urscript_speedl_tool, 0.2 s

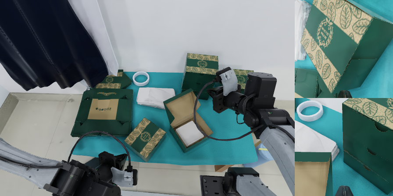R 212 525 367, -42 53 74, 87 1 49, 0. L -108 631 162, 48 59 65, 1 73 -68, 0. Camera 738, -3 84 55, 100 4 0

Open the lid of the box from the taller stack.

speedl(in_tool([-0.037, -0.090, -0.017, 0.00, -0.11, 0.01]), a=5) # right
rq_move(255) # right
speedl(in_tool([-0.032, -0.045, -0.004, -0.14, 0.28, -0.06]), a=5) # left
rq_move(255) # left
